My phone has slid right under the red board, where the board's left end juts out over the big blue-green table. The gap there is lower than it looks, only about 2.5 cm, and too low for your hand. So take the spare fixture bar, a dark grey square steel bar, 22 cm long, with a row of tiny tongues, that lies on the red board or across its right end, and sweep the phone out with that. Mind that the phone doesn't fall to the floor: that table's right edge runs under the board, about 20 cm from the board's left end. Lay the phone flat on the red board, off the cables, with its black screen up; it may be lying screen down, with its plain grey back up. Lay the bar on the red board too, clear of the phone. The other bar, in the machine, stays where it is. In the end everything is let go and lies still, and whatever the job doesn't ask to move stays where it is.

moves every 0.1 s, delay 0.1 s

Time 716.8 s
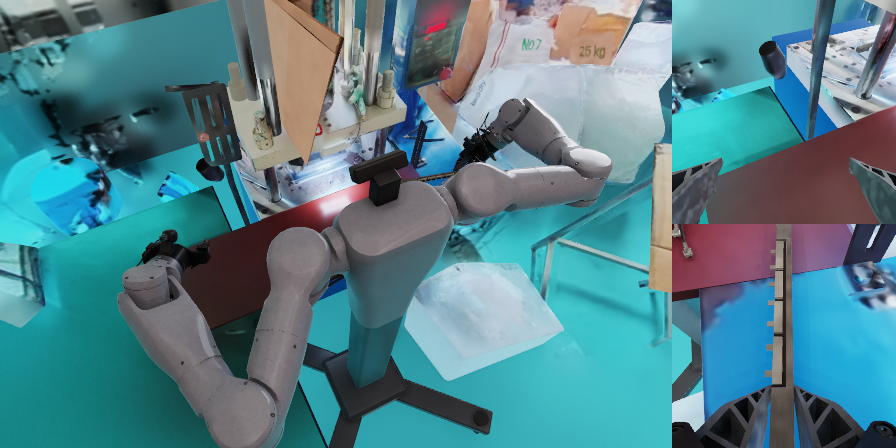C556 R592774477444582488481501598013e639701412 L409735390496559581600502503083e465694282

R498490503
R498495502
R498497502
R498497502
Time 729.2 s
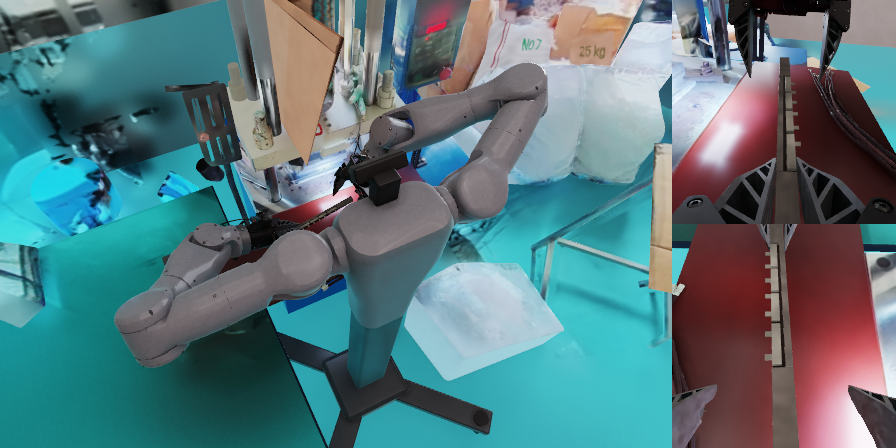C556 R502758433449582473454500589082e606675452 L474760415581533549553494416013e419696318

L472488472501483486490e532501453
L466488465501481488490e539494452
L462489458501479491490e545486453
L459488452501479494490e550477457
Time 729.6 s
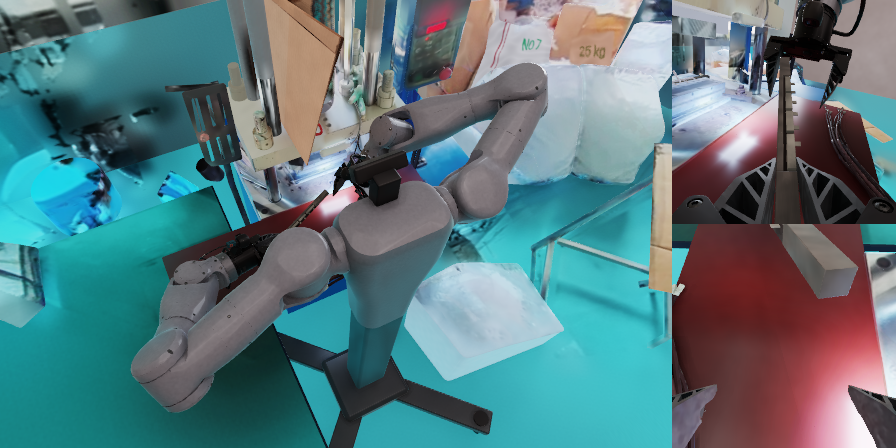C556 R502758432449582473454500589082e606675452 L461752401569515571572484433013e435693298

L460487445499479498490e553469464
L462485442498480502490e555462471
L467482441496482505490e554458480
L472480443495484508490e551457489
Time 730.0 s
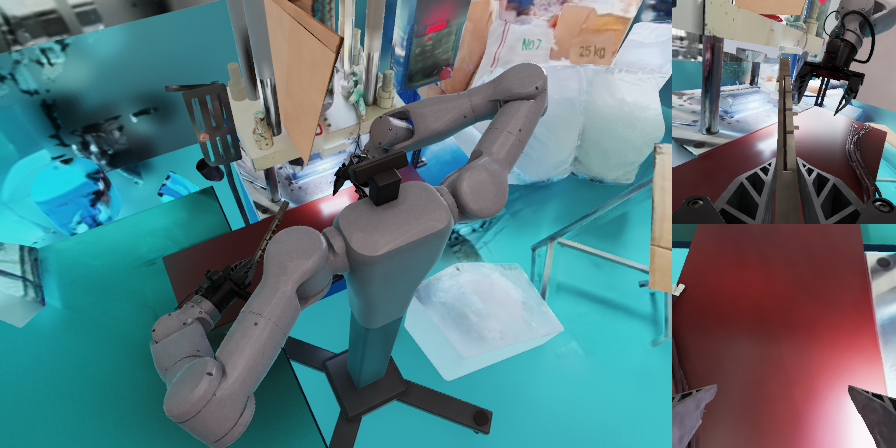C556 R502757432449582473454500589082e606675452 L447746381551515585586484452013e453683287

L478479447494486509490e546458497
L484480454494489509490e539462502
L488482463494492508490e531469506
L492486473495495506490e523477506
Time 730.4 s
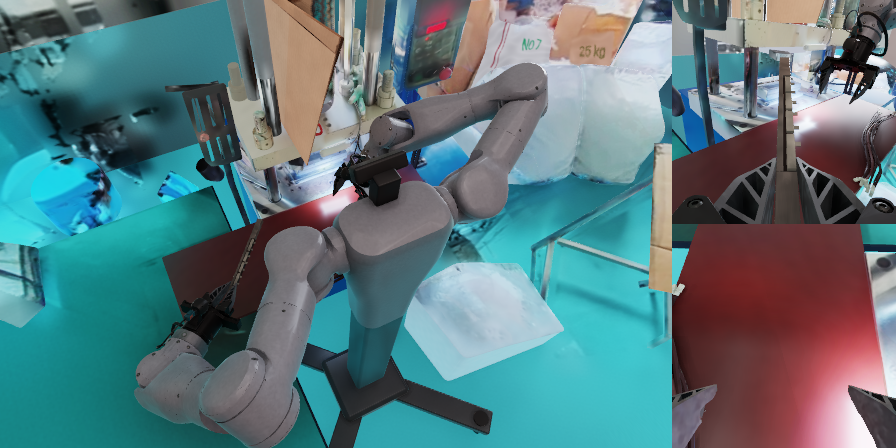C556 R502757432449582473454500589082e606675452 L439737361533525591594493468013e470668285

L495491484497497504490e514486505
L498497494e506494502
hold
hold
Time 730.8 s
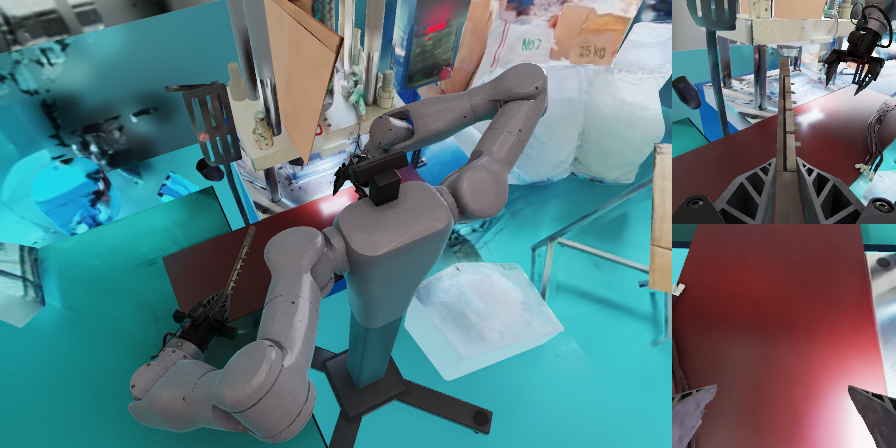C556 R502757432449582473454500589082e606675452 L438734356528530591596496472013e476663286

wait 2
L496504492499498502490e506503498
L488516470496492506490e520514493
L482533444494485511490e537530488
L487551425493479511490e549546487
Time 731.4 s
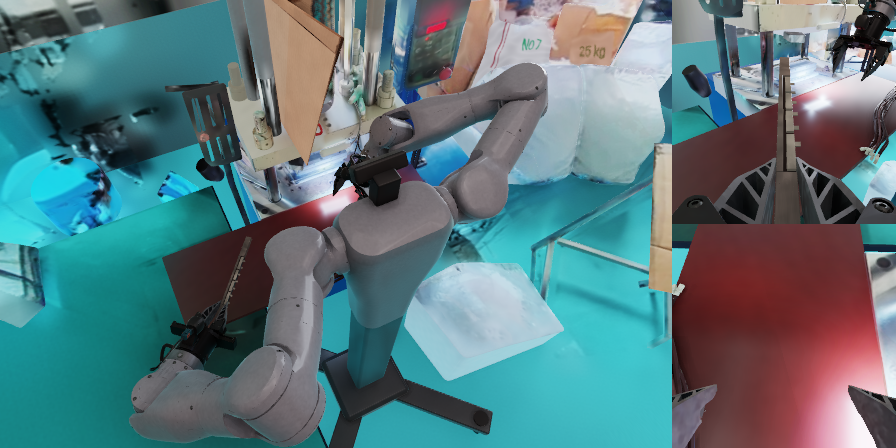C556 R502757432449582473454500589082e606675452 L435739347520536591598501478013e482667285

L503568420494475507490e554559492
L526582430496476500490e553566500
L544586453498479495490e546564508
L548575478501484493490e536553512
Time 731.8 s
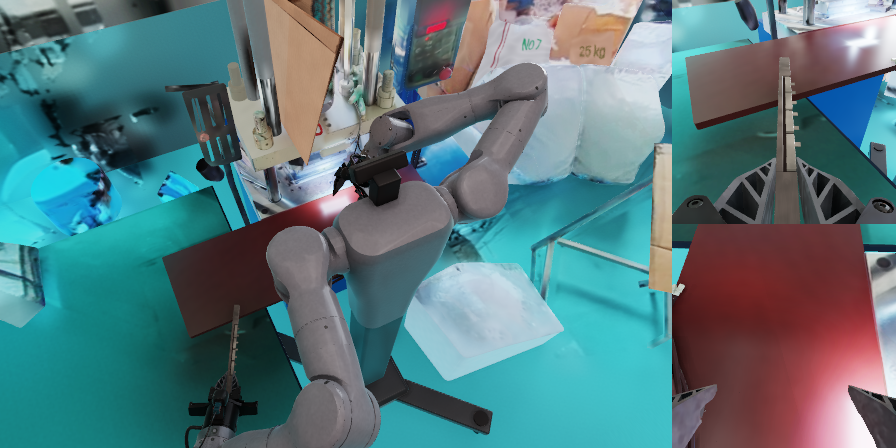C556 R502757432449582473454500589082e606675452 L441769317490546588600507507013e501688283

L534548494502491494490e521535510
L514520500502496497490e508516505
L501504501
hold
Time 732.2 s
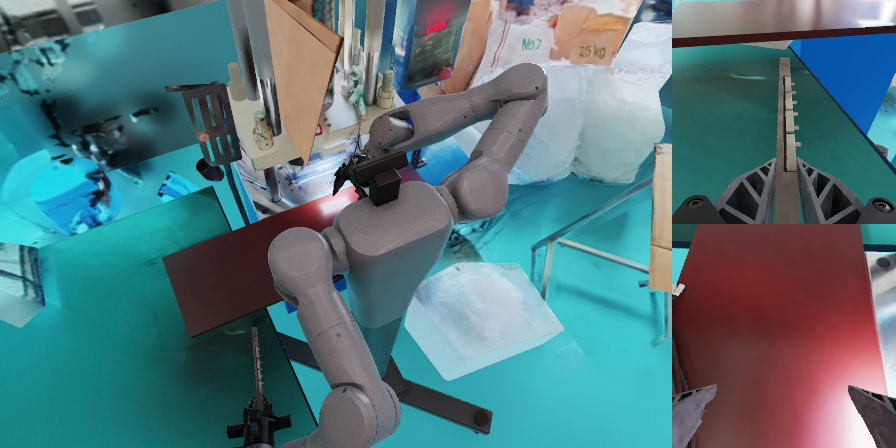C556 R502757432449582473454500589082e606675452 L452785313483546587598500519013e510700286

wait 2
L500504505500501500490
L501507510
L501507514499501500490
L502507514
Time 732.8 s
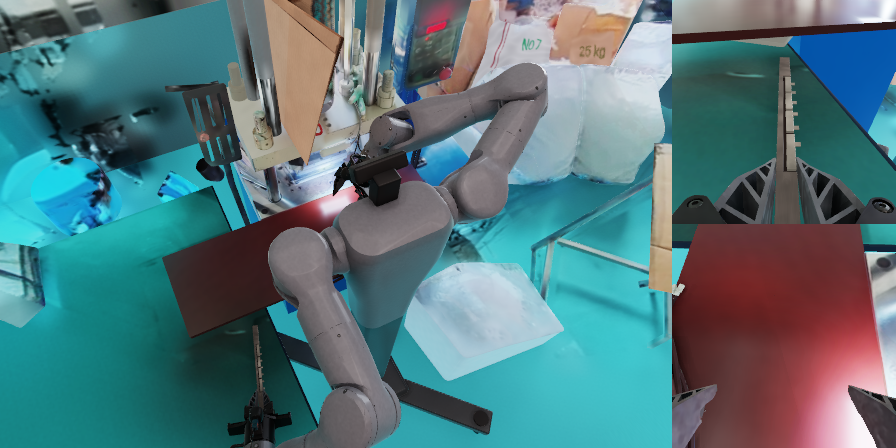C556 R502757432449582473454500589082e606675452 L453788316484547587598500518013e510701286

L502505514
L503504515e502499501
L502502514e502498500
L504501513
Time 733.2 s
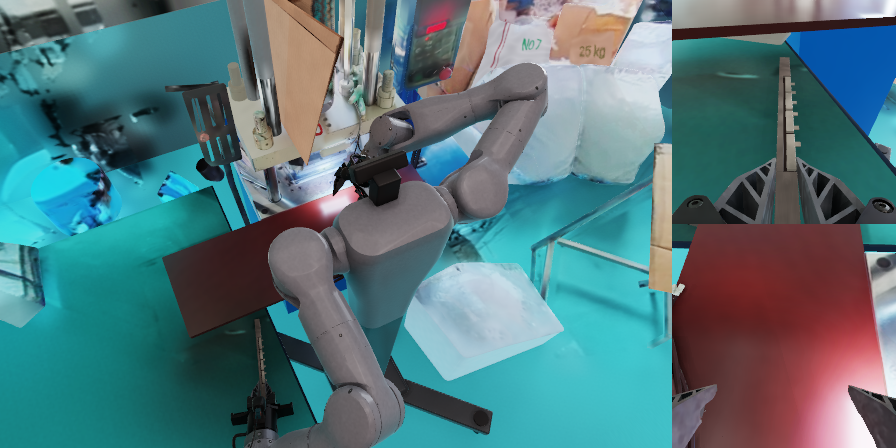C556 R502757432449582473454500589082e606675452 L453790322484547587598500518013e512702287

L503500513
L504500514
L504500514500499500490
L504500514
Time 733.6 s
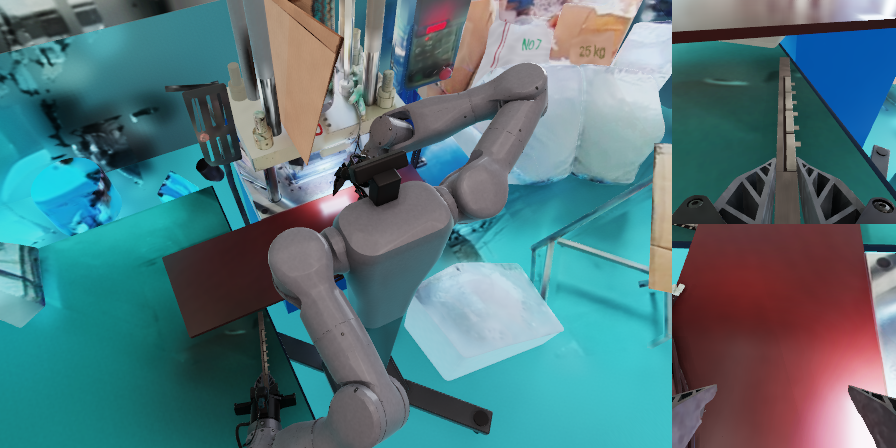C556 R502757432449582473454500589082e606675452 L454790327484547587598500518013e514702288

L504499514
L503499515500499500490e512503507
L503500514e512503508
L502499515
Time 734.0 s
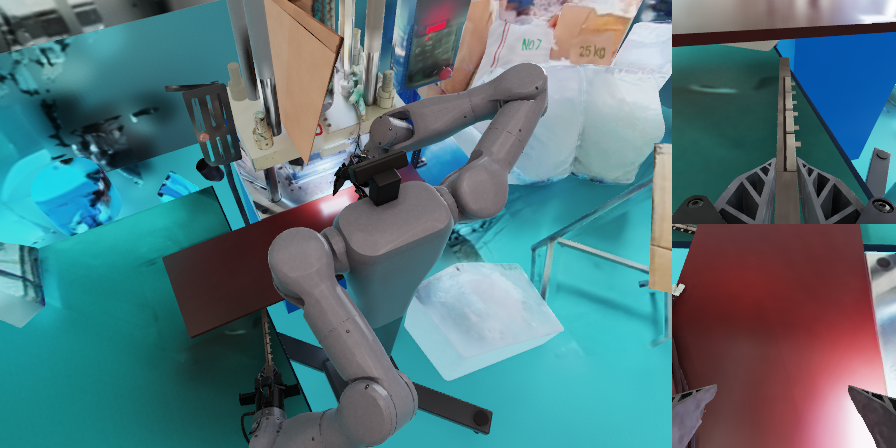C556 R502757432449582473454500589082e606675452 L456790332483548586598500520013e518702290

L502499515500499500490
L502499516
L503499515
L502500515501499500490
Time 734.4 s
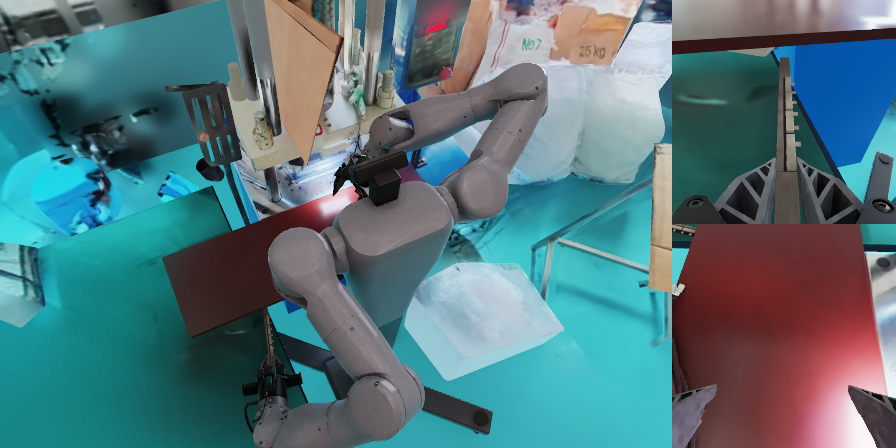C556 R502757432449582473454500589082e606675452 L457790338482548586598500521013e521703292

L501500516e500495499
L501499516e498493497
L503499512
L501500512500500500490
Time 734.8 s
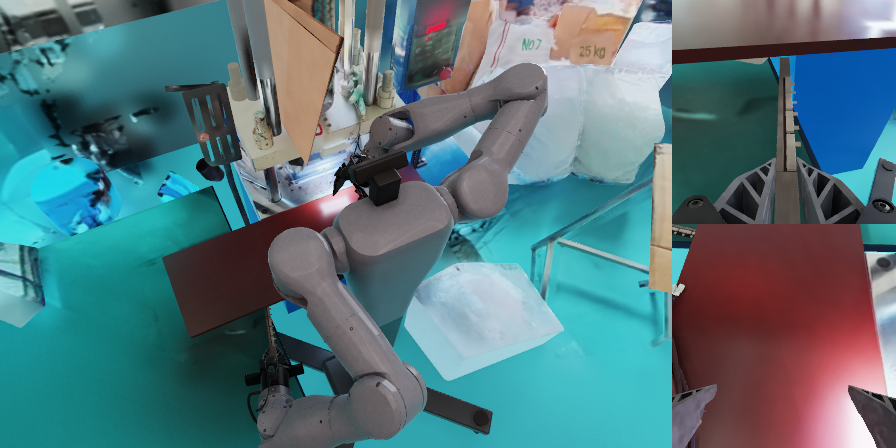C556 R502757432449582473454500589082e606675452 L457790344480547586598500522013e522702292

L499500514
L499499517e497496498
L499499512e495494495
L502499511500500499490
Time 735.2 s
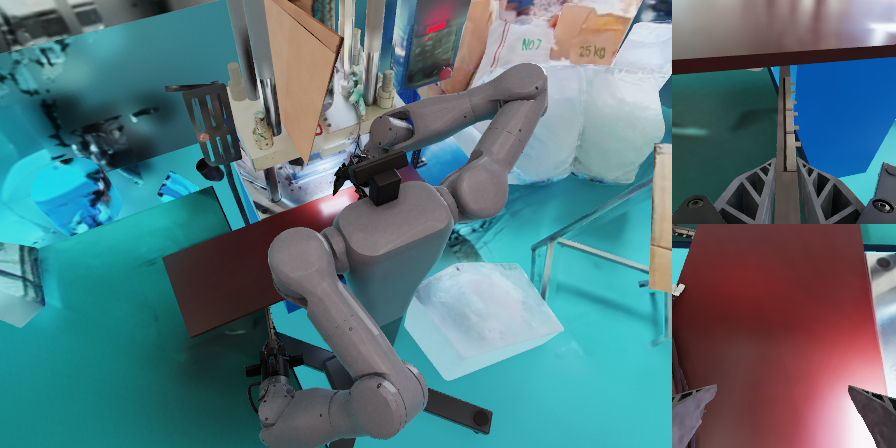C556 R502757432449582473454500589082e606675452 L457790349479547586597500523013e522702293

L500500513
L500499516
L499499512e496497497
L499498512e494496496
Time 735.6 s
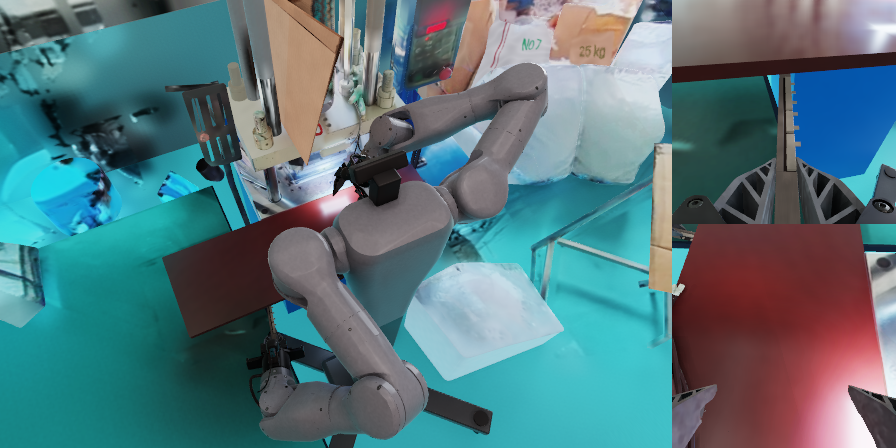C556 R502757432449582473454500589082e606675452 L457791353479548585597500524013e522702293

L501499513
L500499516
L499499512
L499498513500499501490
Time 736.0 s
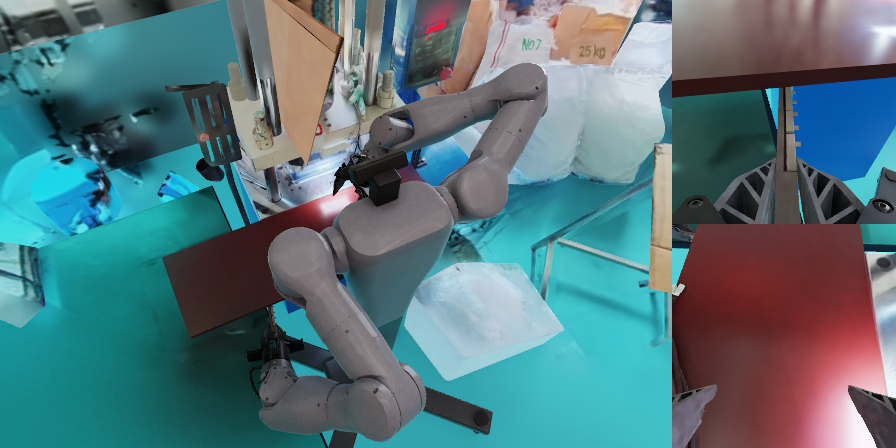C556 R502757432449582473454500589082e606675452 L456791358479548585597500524013e521702292

L499499514e497499498
L499498517e494499496
L502500511
L501499512
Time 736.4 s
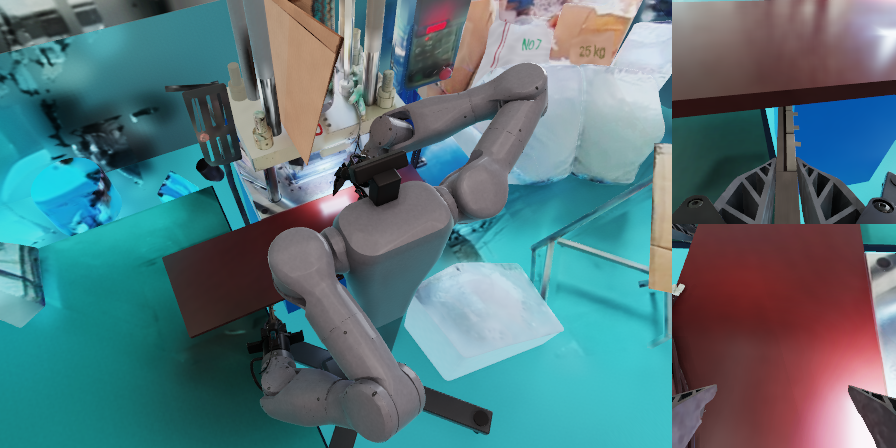C556 R502757432449582473454500589082e606675452 L456791363478548585597500525013e520702292

L499499515
L499498517
L499498513
L497498506501496500490e499498499
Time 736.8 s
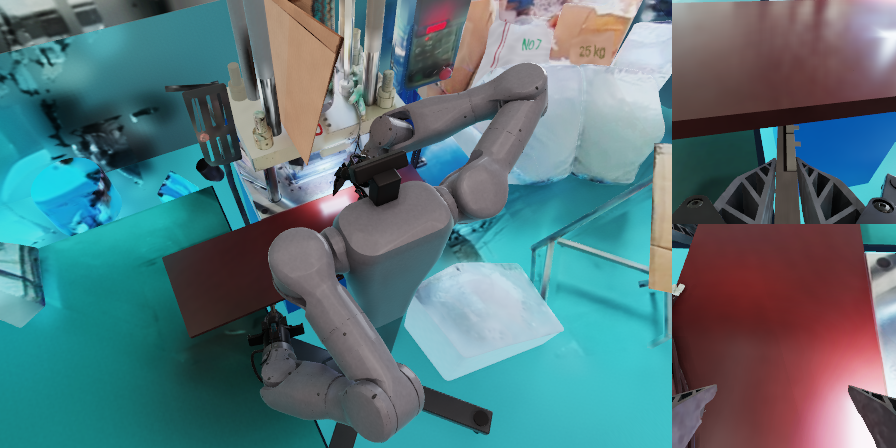C556 R502757432449582473454500589082e606675452 L456791368478548585597500525013e520703292

L496499500501493500490e501495500
L498499498500494500490
L497499498500494500490
L497499497500493500490
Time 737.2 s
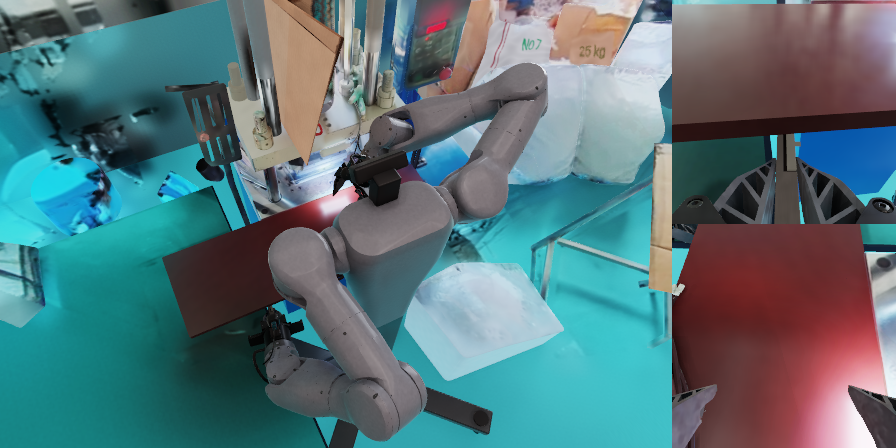C556 R502757432449582473454500589082e606675452 L454791368471548583594500533013e521702292

L496499496500493500490
L495499492500494500490e495491495
L494499489500495500490e490489492
L499501492
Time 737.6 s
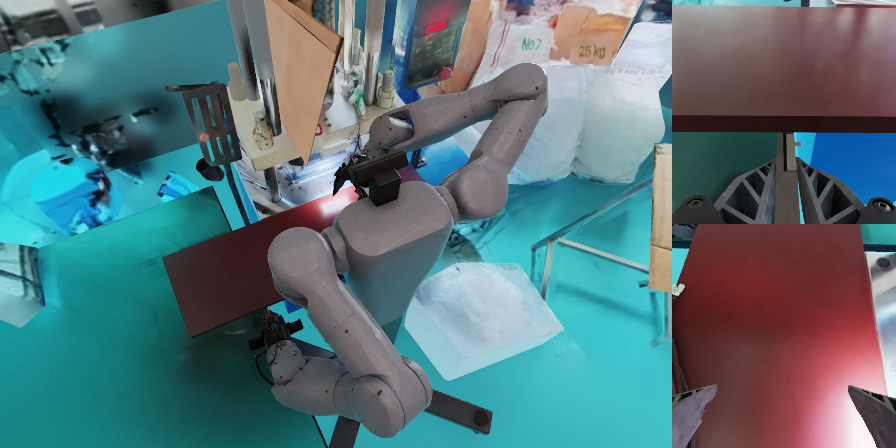C556 R502757432449582473454500589082e606675452 L452790366462547580591500543013e523701293

L499501492500499500490
L496500488500498500490
L496500488
L496500488500498500490e493493494
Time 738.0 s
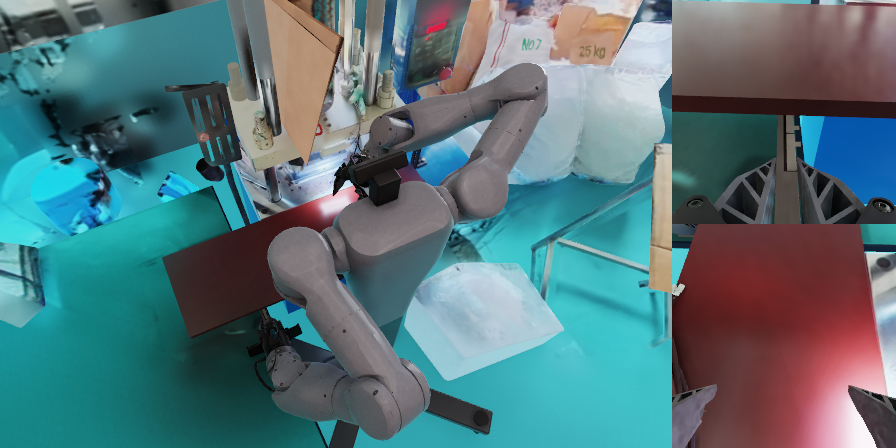C556 R502757432449582473454500589082e606675452 L451790362460547579589500545013e521699292

L496500487500497500490e492492494
L498501488
L497500488500498500490
L496500487
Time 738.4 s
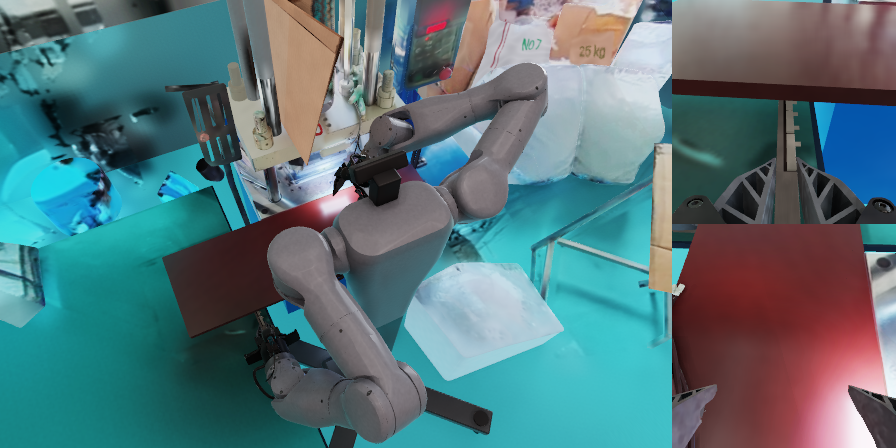C556 R502757432449582473454500589082e606675452 L449790356457547577587499549013e519696290

L496501488499498500490
L496500489
L496500489500498500490
L497500490500498501490
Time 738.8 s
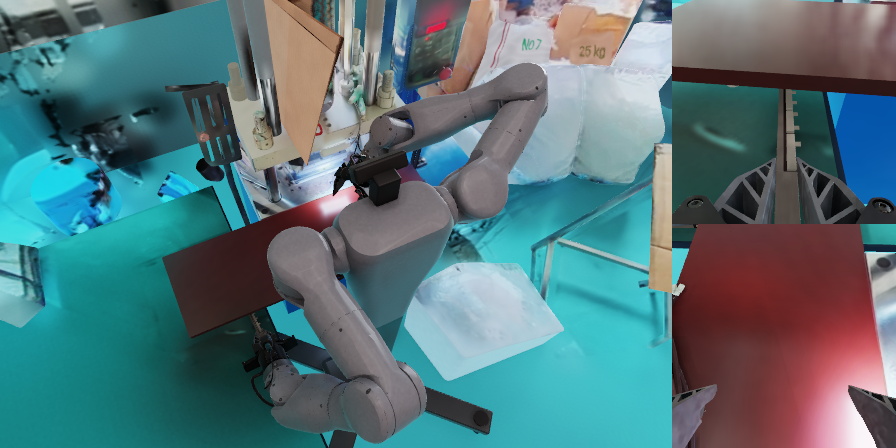C556 R502757432449582473454500589082e606675452 L447790353455547576586499551013e519695290

L497500492
L497500492499498500490
L497500492
L497500492e496496497
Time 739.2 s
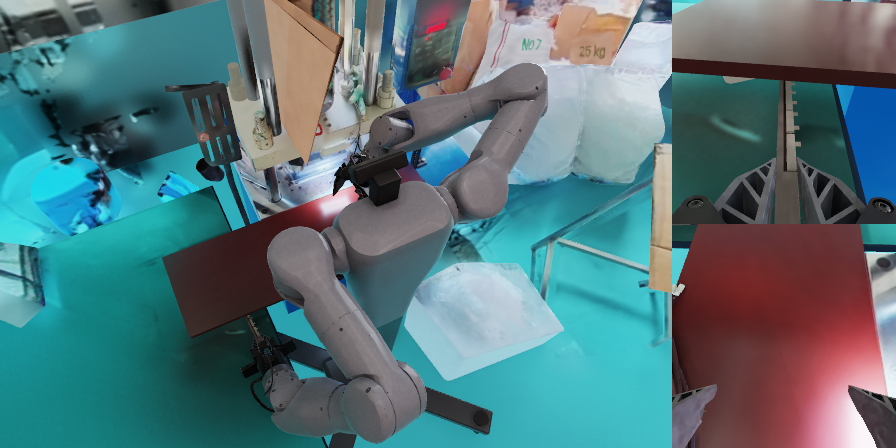C556 R502757432449582473454500589082e606675452 L446790349453547575585500553013e519695290

L498500493500499500490
L498500494
L499500495
L499500496
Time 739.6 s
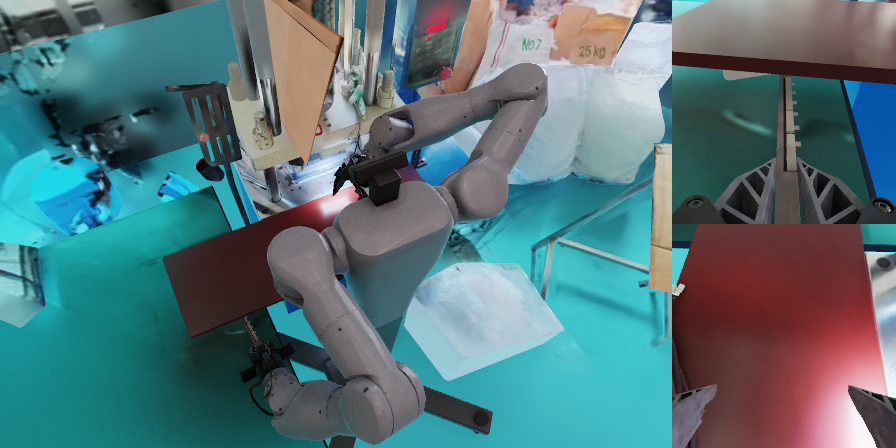C556 R502757432449582473454500589082e606675452 L445790347452547574584500554013e518694290

L499499496500499500490
L498499496
L498500496
L499500496
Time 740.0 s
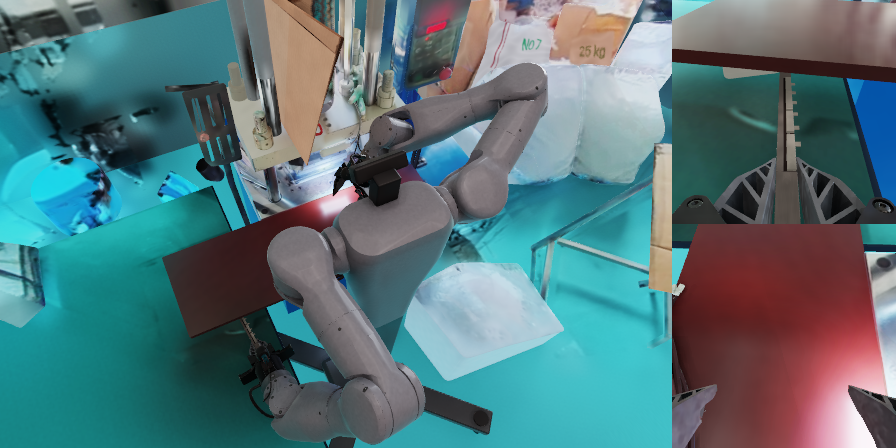C556 R502757432449582473454500589082e606675452 L445790346452547574583499555013e518694290

L499499497500499501490
L498499497
L498500496
L498500496
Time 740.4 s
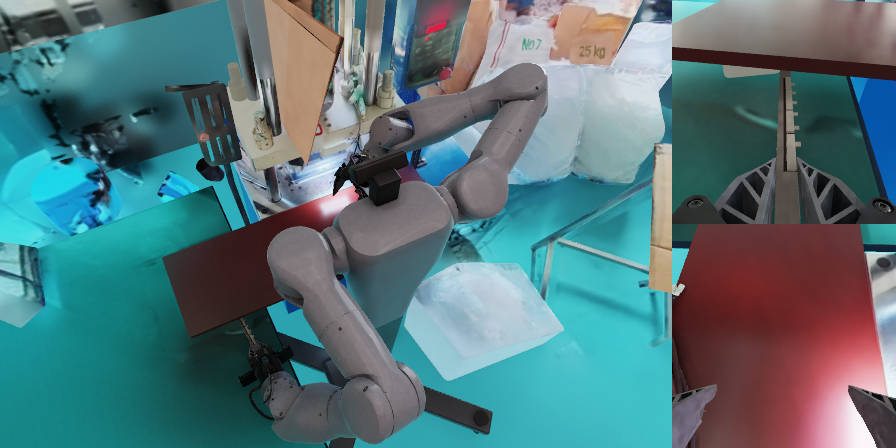C556 R502757432449582473454500589082e606675452 L445790344451547573583500556013e518694290

L498500496
L498499496499499500490
L499499497
L499499498
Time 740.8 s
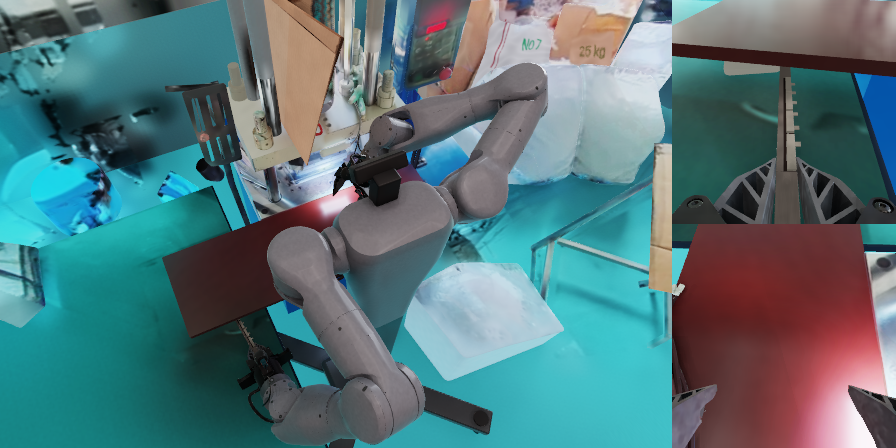C556 R502757432449582473454500589082e606675452 L444791343450548572582500557013e518694290

hold
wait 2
L496500505
L493500510
L492499514501502500490
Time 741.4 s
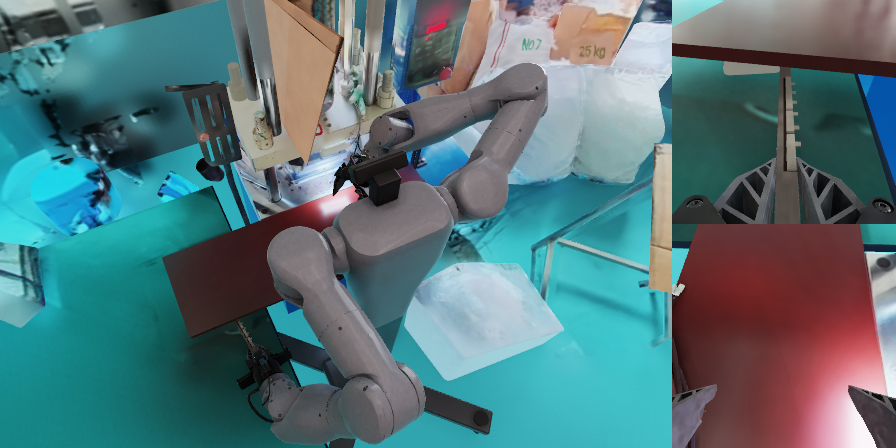C556 R502757432449582473454500589082e606675452 L443791344450548572582500558013e518694289

L493499513
L493499513
L492499514
L492499515
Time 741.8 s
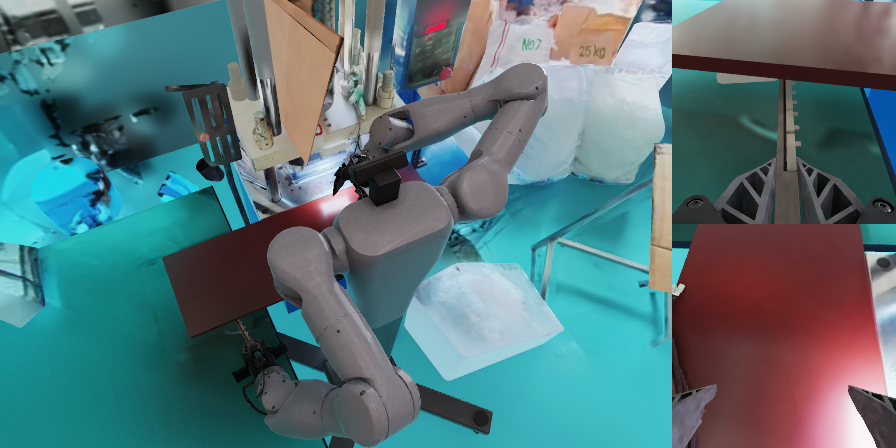C556 R502757432449582473454500589082e606675452 L440791348451548572583500557013e516696289

L493499514500502501490
L493499514
L492498514
L492498515
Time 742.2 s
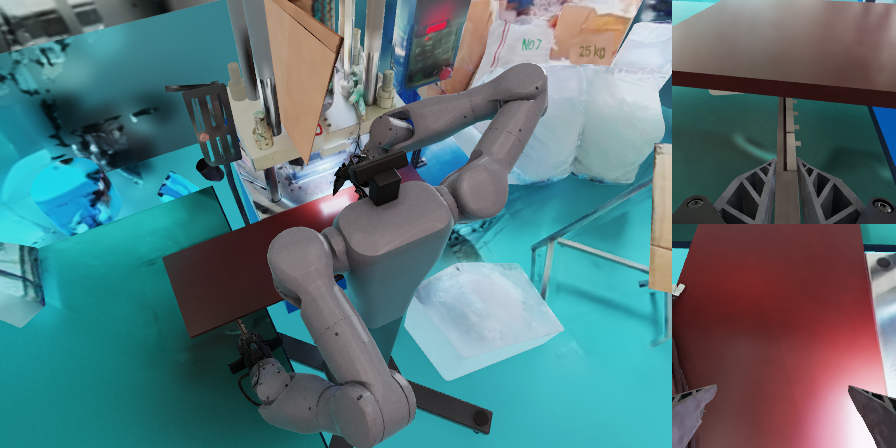C556 R502757432449582473454500589082e606675452 L437791353451548573583500556013e515699288

L493498514
L490499509
L486499504
L485499501
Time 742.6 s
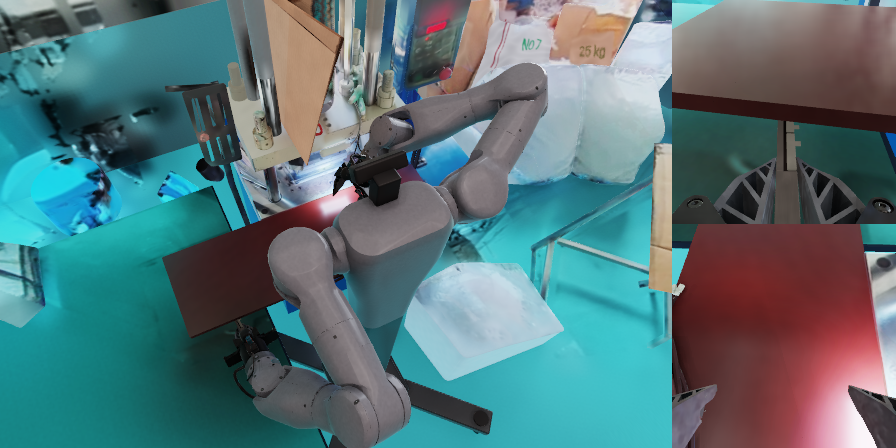C556 R502757432449582473454500589082e606675452 L434790356451548573583500555013e513701287

L489499501
L489500499
L487500497
L486500495
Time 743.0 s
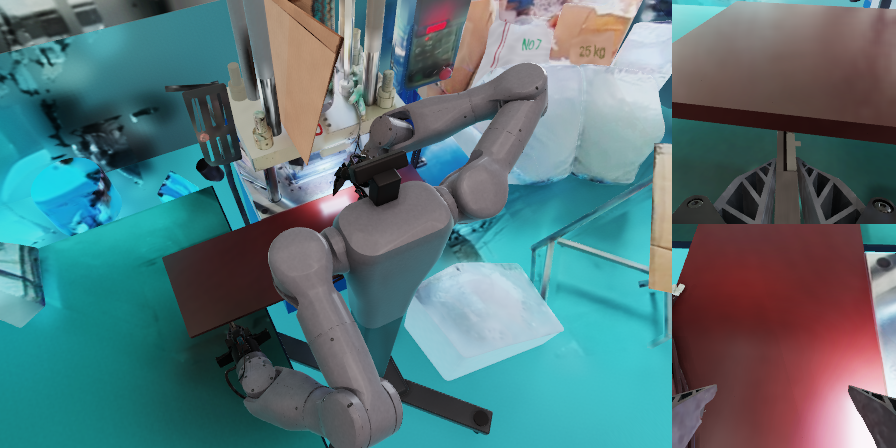C556 R502757432449582473454500589082e606675452 L429790356451548573583500555013e510703286

L486499495
L488500496
L488500496
L487500495
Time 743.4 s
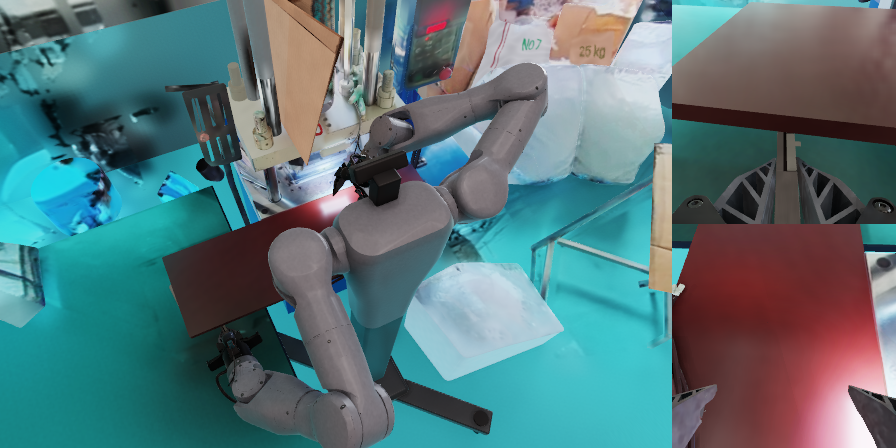C556 R502757432449582473454500589082e606675452 L424790354451548573583500555013e506704285

L485500494
L485500495
L488500496
L488499496
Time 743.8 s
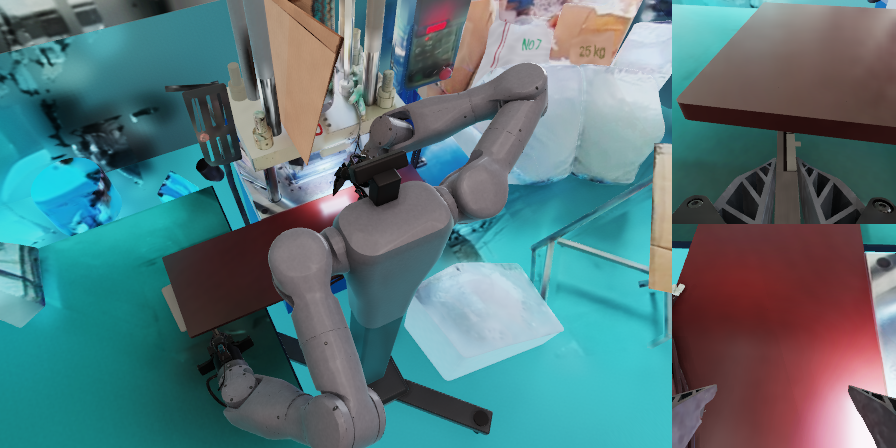C556 R502757432449582473454500589082e606675452 L419790351451548573583500555013e503705284

L487500495
L485500494500499500490
L485500495
L488499496
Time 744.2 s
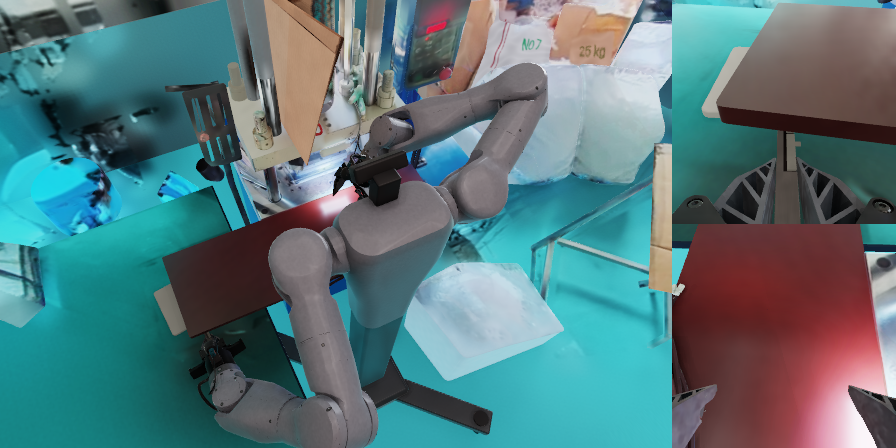C556 R502757432449582473454500589082e606675452 L414790349451548573583500556013e500706283

L488499496
L486500495
L485500494
L485500494
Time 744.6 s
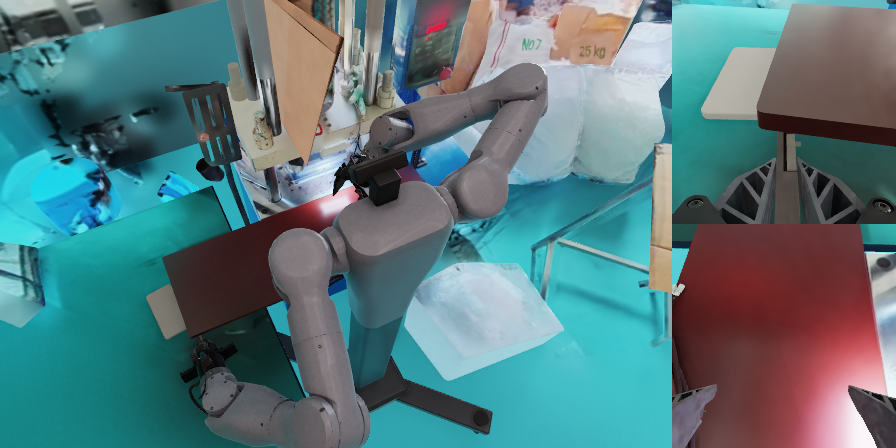C556 R502757432449582473454500589082e606675452 L408790346451548573583500556013e496707283

L487500496
L487499496
L487499495500499501490
L485500494e494507501
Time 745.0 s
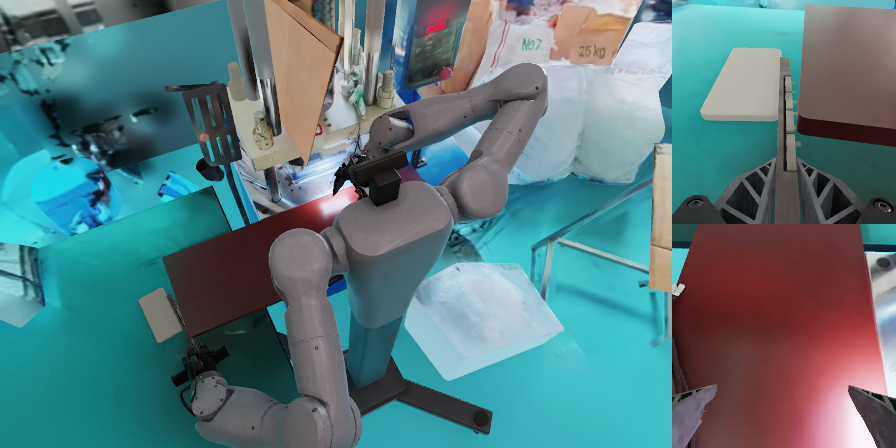C556 R502757432449582473454500589082e606675452 L404790344451548573583500556013e493709282

L485500495
L487499496
L494493497
L500488499
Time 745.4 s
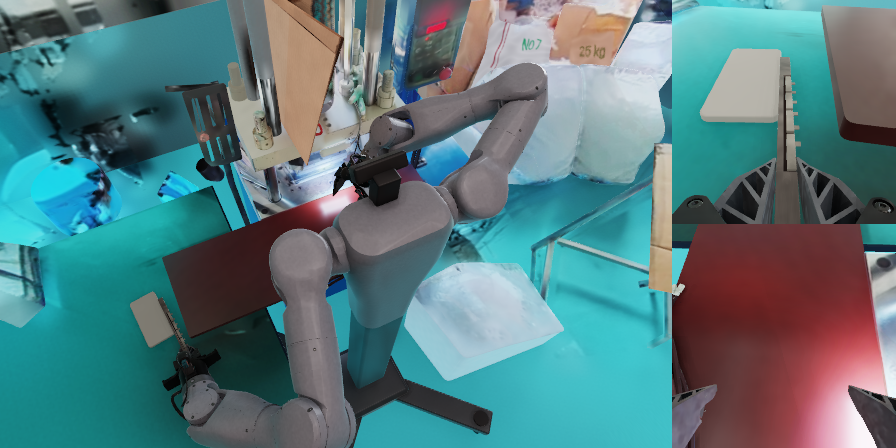C556 R502757432449582473454500589082e606675452 L399790342450548572582500557013e491710282

L502490500
L502490500
L501486500
L500484500
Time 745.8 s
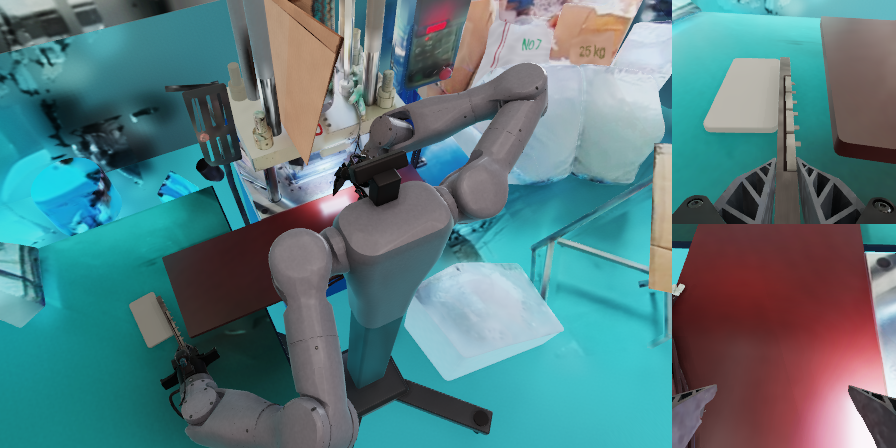C556 R502757432449582473454500589082e606675452 L400786342450548572582500557013e492707282

L500485500
L500486500
L500486500
L500485500
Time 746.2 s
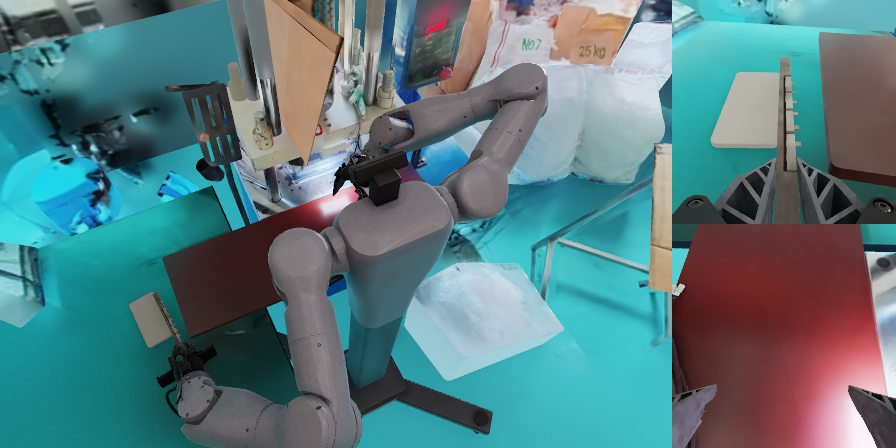C556 R502757432449582473454500589082e606675452 L399780342450548572582500557013e494704281

L500485500
L500485500
L500485500
L500487500
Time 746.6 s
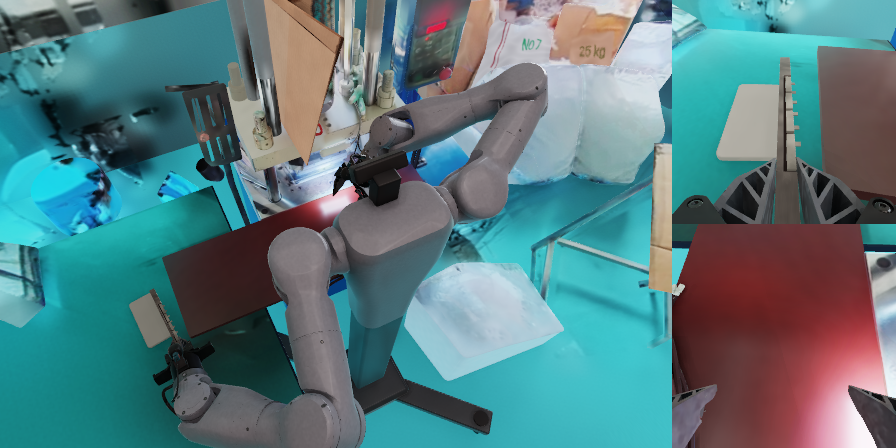C556 R502757432449582473454500589082e606675452 L399774342450547572582500557013e495700281

L500493500
L500498501
hold
hold
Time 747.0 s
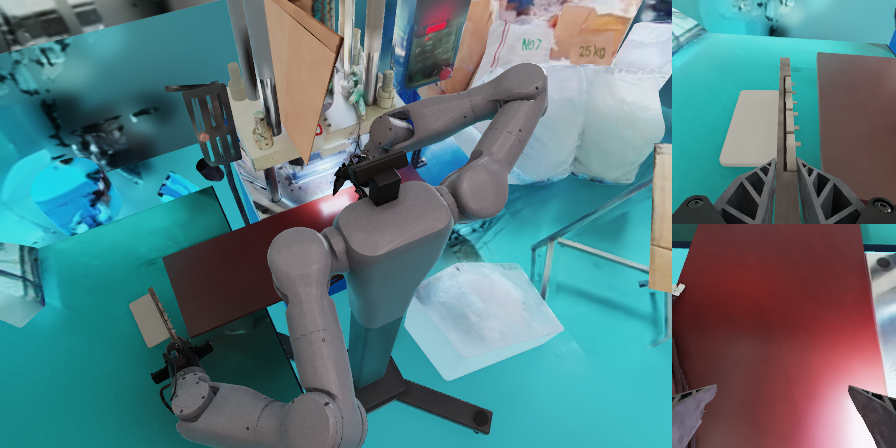C556 R502757432449582473454500589082e606675452 L399772342450548572582500557013e494698281

L507499518500507500490e493500499
L526497559501523500490e474499496
L556495597501541500490e452497495
L581492605502551500490e441496498
L587492583502548499490e444497502
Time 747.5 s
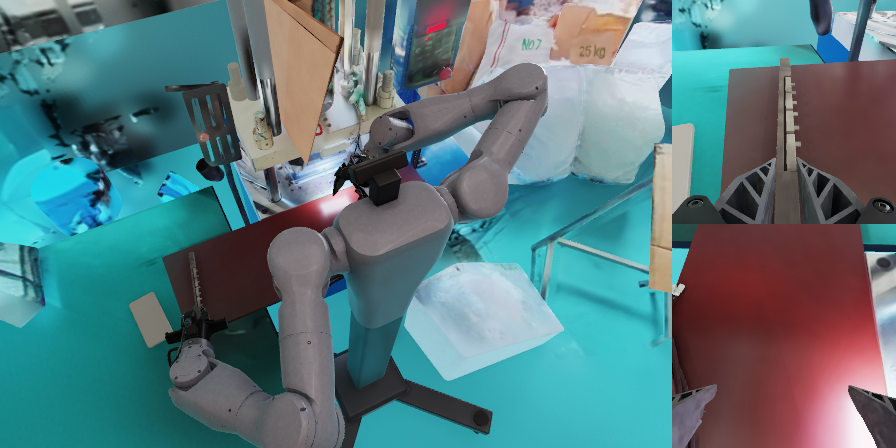C556 R502757432449582473454500589082e606675452 L415771368482547586598501520013e484698280

L564495548501532500490e461498504
L528497518501513500490e484498502
L507500503
hold
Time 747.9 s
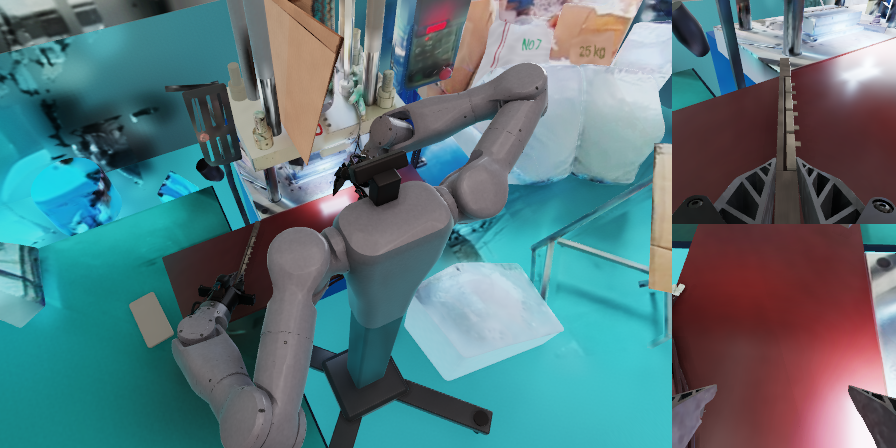C556 R502757432449582473454500589082e606675452 L435769385515546588599500483013e470697281

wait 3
L500503500
L500506500
L500506501
L500505501
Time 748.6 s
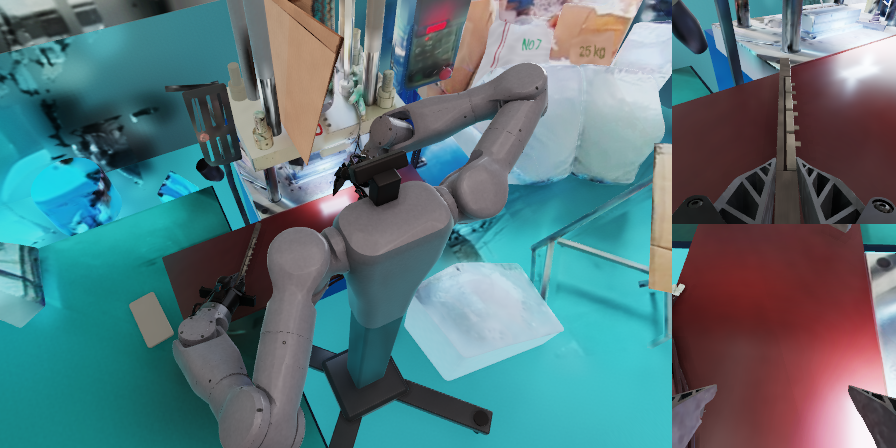C556 R502757432449582473454500589082e606675452 L436770385516546588598500483013e470698281

L499505501
L499505501
L499503501
L499502501
